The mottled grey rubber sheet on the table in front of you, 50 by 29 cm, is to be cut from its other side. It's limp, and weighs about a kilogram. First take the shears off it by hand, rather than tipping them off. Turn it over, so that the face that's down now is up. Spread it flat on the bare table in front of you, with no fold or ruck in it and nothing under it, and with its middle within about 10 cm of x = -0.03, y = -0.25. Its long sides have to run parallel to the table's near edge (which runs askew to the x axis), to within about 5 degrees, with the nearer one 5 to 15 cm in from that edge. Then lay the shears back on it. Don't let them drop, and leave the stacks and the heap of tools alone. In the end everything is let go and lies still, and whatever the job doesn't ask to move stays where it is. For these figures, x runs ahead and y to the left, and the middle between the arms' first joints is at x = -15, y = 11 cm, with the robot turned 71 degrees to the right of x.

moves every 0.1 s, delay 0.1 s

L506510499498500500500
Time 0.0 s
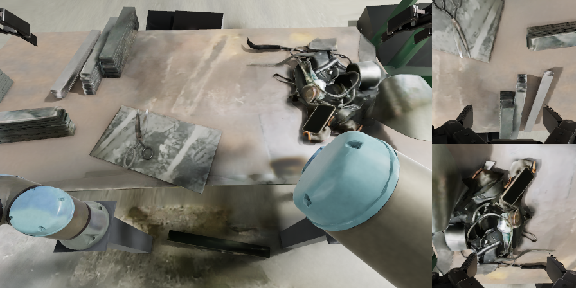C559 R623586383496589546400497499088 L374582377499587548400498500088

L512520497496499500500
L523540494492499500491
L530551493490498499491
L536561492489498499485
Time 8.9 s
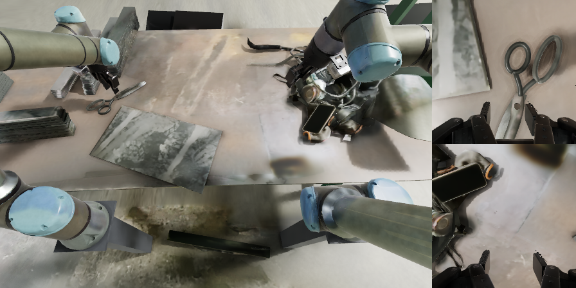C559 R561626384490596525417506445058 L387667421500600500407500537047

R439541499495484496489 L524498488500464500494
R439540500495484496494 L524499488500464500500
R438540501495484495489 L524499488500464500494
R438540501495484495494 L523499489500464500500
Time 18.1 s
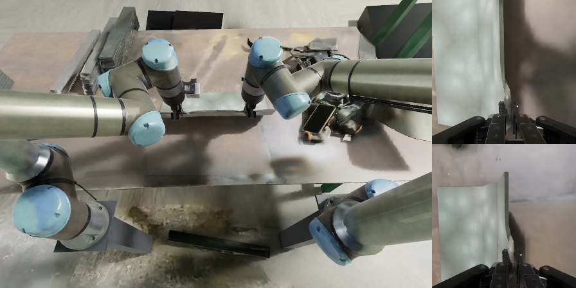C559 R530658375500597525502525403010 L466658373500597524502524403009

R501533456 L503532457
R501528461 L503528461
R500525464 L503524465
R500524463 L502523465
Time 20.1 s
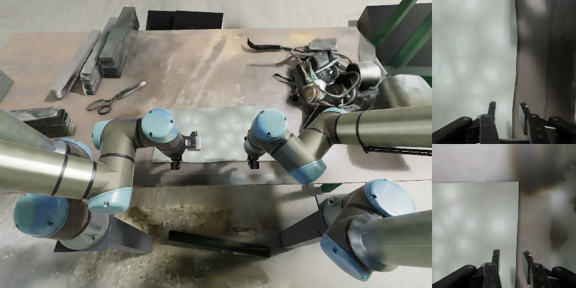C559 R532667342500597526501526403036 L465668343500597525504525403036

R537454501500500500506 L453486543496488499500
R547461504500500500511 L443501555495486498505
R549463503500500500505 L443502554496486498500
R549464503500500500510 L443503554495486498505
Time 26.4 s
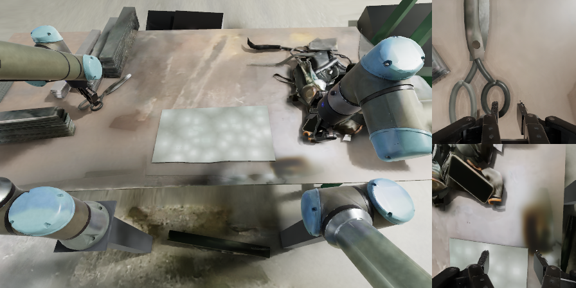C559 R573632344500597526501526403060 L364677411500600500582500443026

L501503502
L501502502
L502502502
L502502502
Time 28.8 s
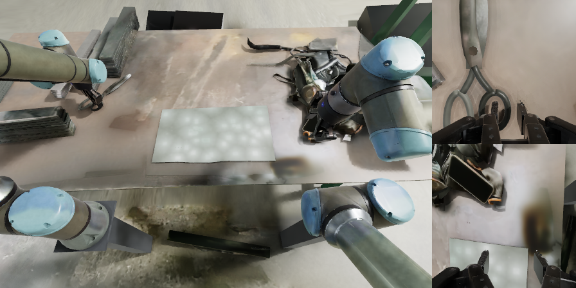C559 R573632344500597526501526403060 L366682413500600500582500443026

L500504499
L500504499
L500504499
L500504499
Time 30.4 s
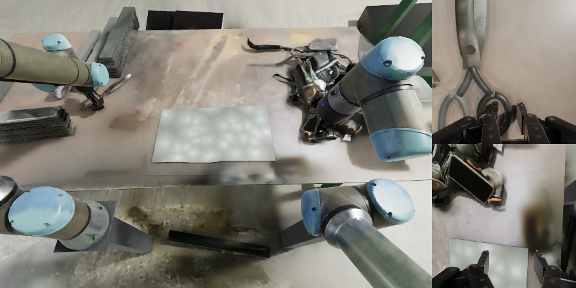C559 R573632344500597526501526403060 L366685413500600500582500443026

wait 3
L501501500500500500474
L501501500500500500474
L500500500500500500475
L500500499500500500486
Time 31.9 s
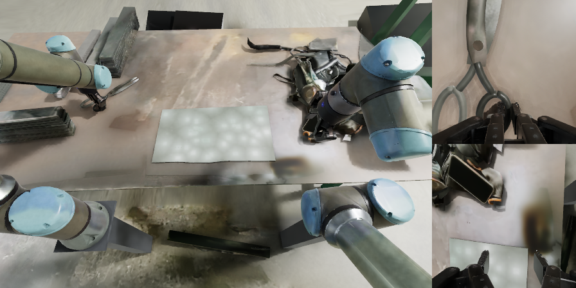C559 R573632344500597526501526403060 L369686412500600500582500443013

L496499502
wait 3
L501497500
L501496500
L510496496
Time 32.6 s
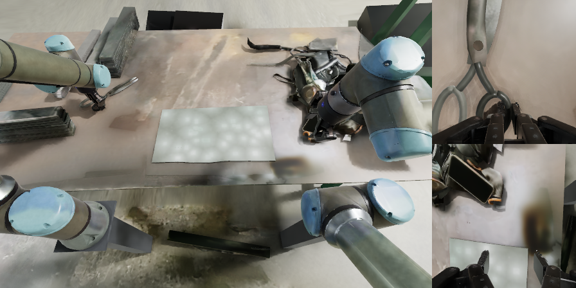C559 R573632344500597526501526403060 L368685412500600499582500443013

L519497493
L528498488
L529499487
L527499488
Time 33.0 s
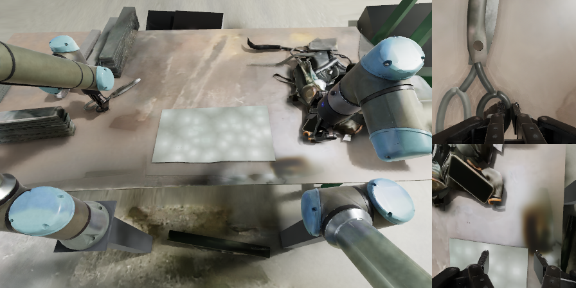C559 R573632344500597526501526403060 L376685408500600499582500443012

L524499489
L515499493501500500514
L507498497501500500513
L501498500501500500513
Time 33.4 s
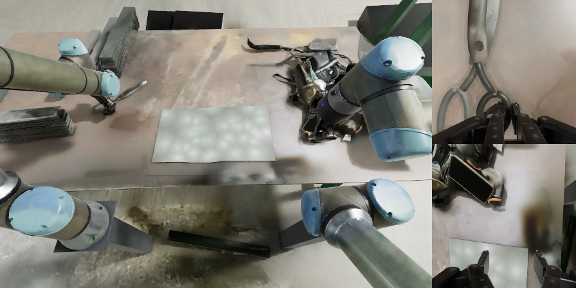C559 R573632344500597526501526403060 L382684406500600500582500443020

L500497500501500500505
L500487500
L500476500
L502472513500502500509
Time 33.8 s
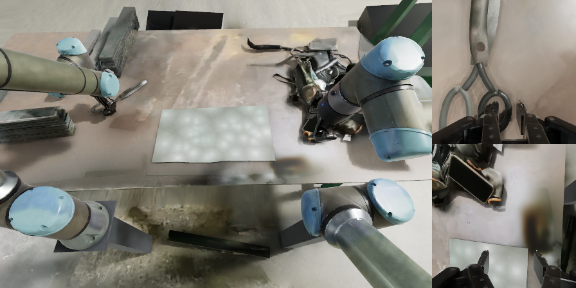C559 R573632344500597526501526403060 L382681406500600501582500443026

L503476527500504500509
L504488542500507500520
L504497546500508500512
L504503541500507500517
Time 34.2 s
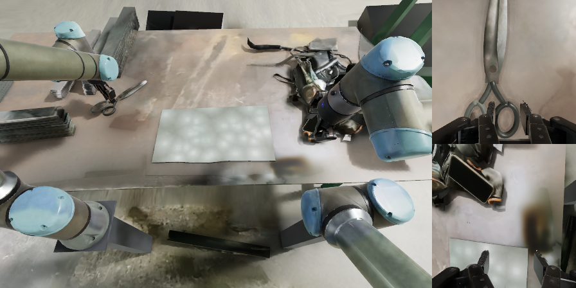C559 R573632344500597526501526403060 L383675418500600501578501437046

L504502532500505500506
L502502516499502500506
L501501506
hold
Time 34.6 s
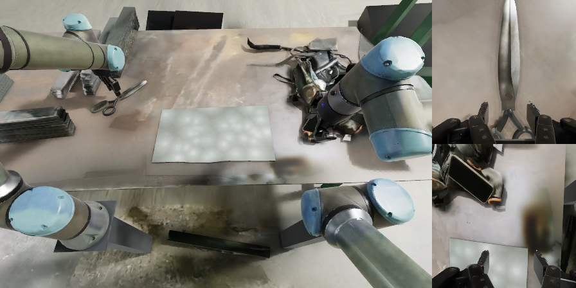C559 R573632344500597526501526403060 L384675426500600500575500434052

hold
hold
L500510499
L500519500
L500524500
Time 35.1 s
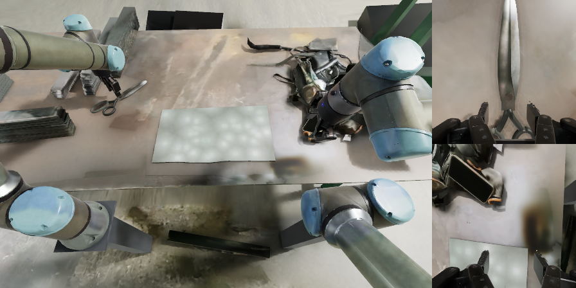C559 R573632344500597526501526403060 L384678426500600500575500434052

L500521500
L500516499
L500513500
L500508500
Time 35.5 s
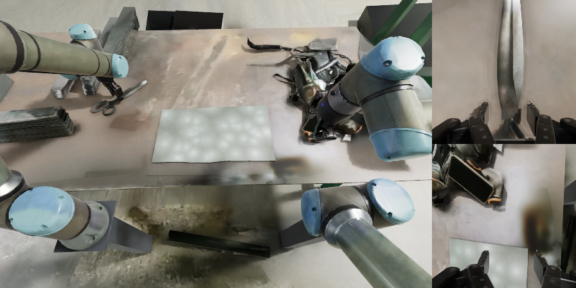C559 R573632344500597526501526403060 L384684426500600500575500434052

L500504500
hold
hold
hold
L500501499500500500460
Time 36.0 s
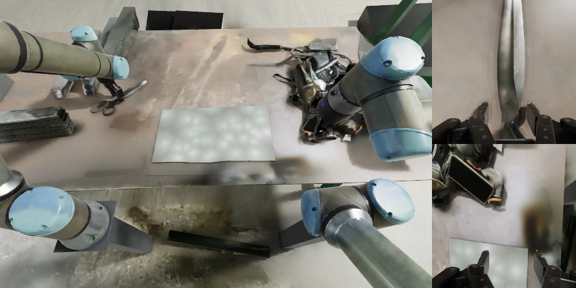C559 R573632344500597526501526403060 L384685426500600500575500434052

L500500500500500500460
L500500500500500500460
L500500500500500500465
L500500501501500500474
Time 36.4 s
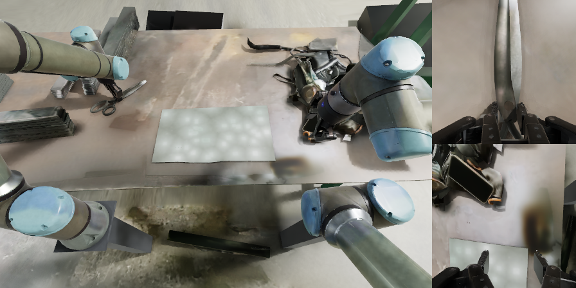C559 R573632344500597526501526403060 L384685426500600500575500434026

L500500501501500500474
L500490500500500500474
L500480499
L500473500
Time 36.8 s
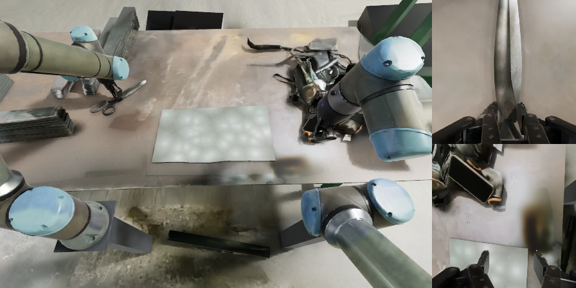C559 R573632344500597526501526403060 L384683426500600500575500434027

L500475501
L500484501
L500492501
L500497501
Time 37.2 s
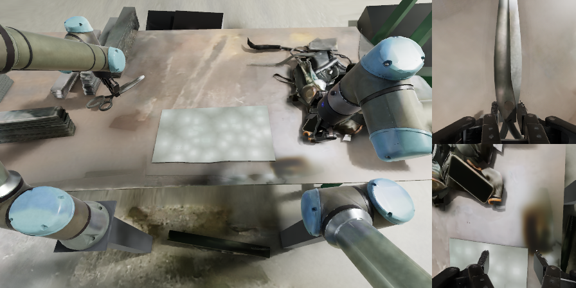C559 R573632344500597526501526403060 L384677426500600500575500434027

L500498501
L500498501
L500498501
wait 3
L511497495
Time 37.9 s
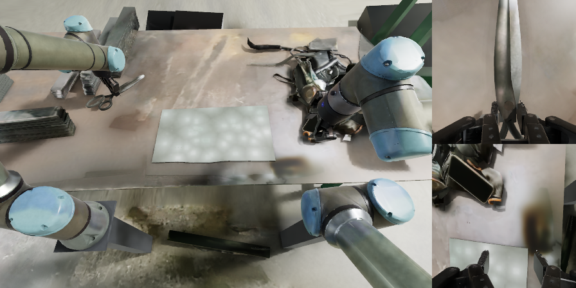C559 R573632344500597526501526403060 L384677426500600500575500434027

L522494489500501500490
L544489478500503500490
L556487471500504500490
L566486466500504500490
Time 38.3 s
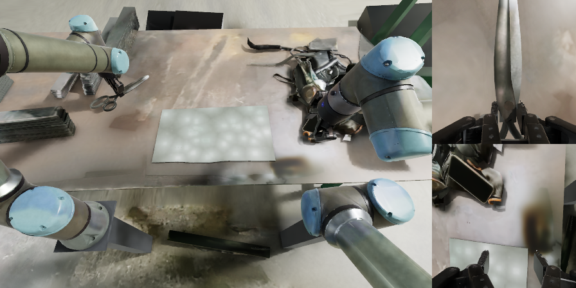C559 R573632344500597526501526403060 L397673420500600501573500432027

L566488466500504500490
L568493466500504500490
L568496465500504500490
L568499465500504500490
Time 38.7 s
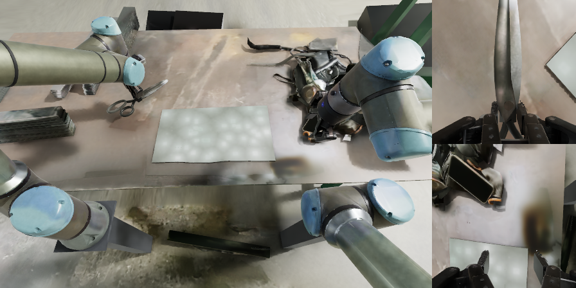C559 R573632344500597526501526403060 L421670408500600501570500429027

L568500466500504500490
L569501466500505501490
L569501465500505501490
L568501465500505500490
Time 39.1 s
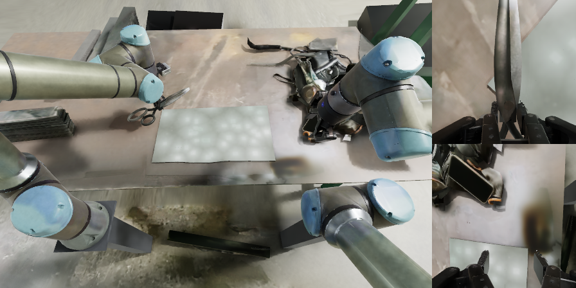C559 R573632344500597526501526403060 L446669396500600501566501425027

L567501465500504500490
L568502465500504500490
L569503466500504501490
L561510469500503500490
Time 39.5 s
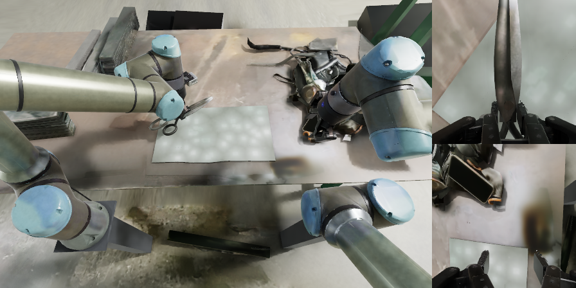C559 R573632344500597526501526403060 L471669383500600501562501421026

L554516473500503500490
L545524477
L542527480
L527524486
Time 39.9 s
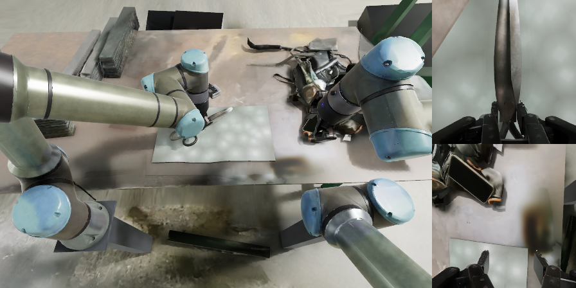C559 R573632344500597526501526403060 L488676374500600501560501420026

L516519492
L505515497
L502516498
L500511499
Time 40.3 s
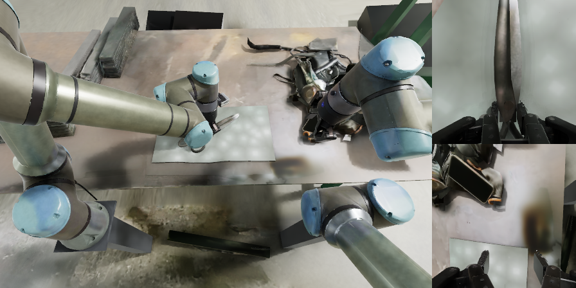C559 R573632344500597526501526403060 L493682372501600501560501420026

L500506499
L499503499
L499502499
L500502499
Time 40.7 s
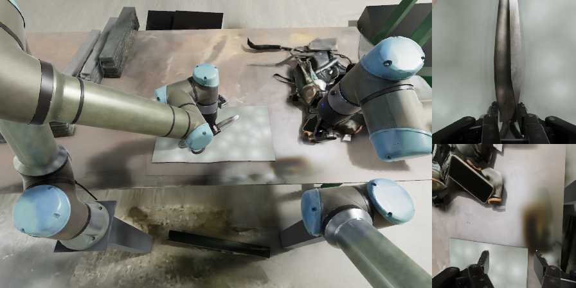C559 R573632344500597526501526403060 L492683372500600501560501420026

hold
hold
hold
hold
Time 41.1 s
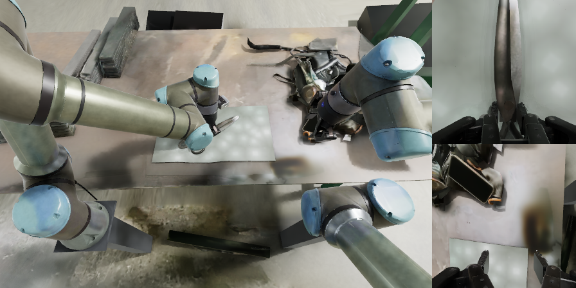C559 R573632344500597526501526403060 L493683372500600501560501420026

L500501500
L500502500
L500501500500500500526
L499500500499500500526
L499499500499500500526
L499498500500500500518
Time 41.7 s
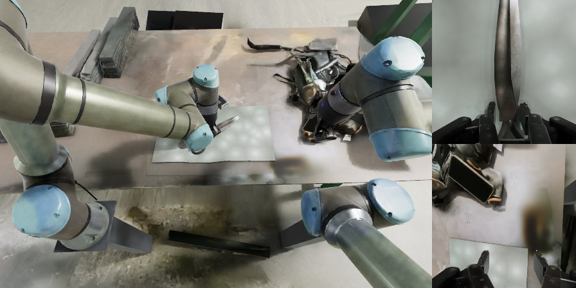C559 R573632344500597526501526403060 L493684372500600500560500420046

L500487500500500501506
L500475500
L498456498
L496445495
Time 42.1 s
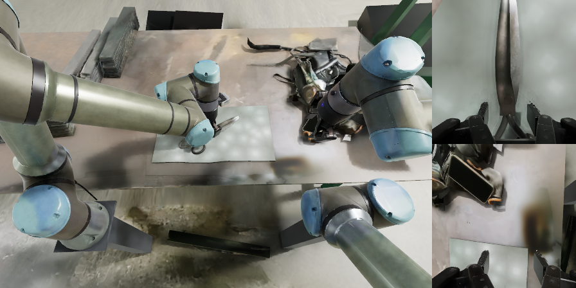C559 R573632344500597526501526403060 L492676372499600500560501420052

L486439484500500499508
L478442475500500499508
L469448467500500500515
L468452466500500500507
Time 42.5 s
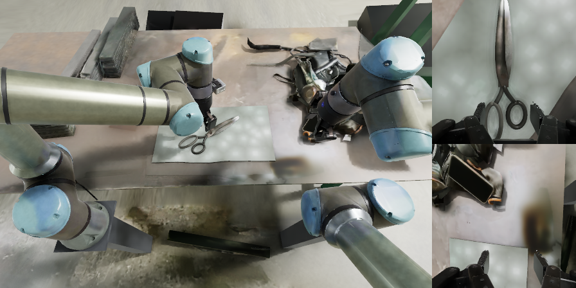C559 R573632344500597526501526403060 L486655365500600500560500420060

L474465473500500500509
L481475481
L491489491
L496495495
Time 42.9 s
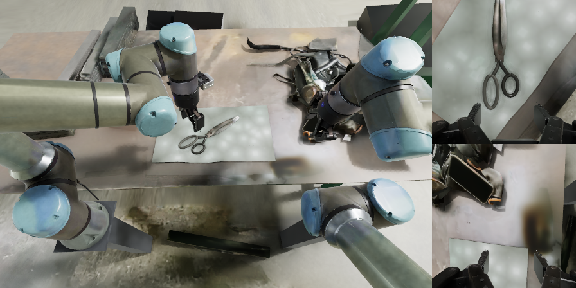C559 R573632344500597526501526403060 L478644357500600500560500420070

hold
hold
hold
hold
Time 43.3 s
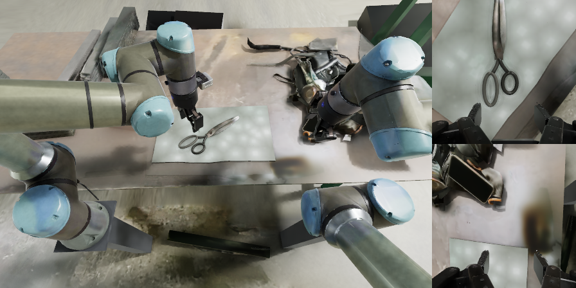C559 R573632344500597526501526403060 L478644357500600500560500420070

hold
hold
hold
hold
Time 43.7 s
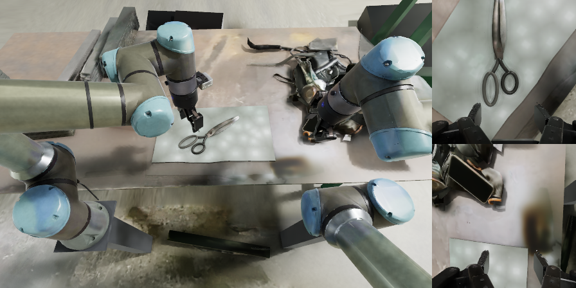C559 R573632344500597526501526403060 L478645357500600500560500420070

hold
hold
hold
hold
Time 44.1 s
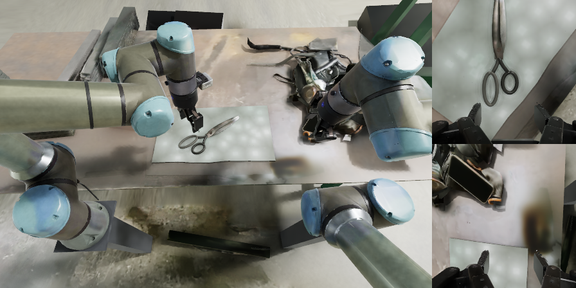C559 R573632344500597526501526403060 L478645356500600500560500420070

done
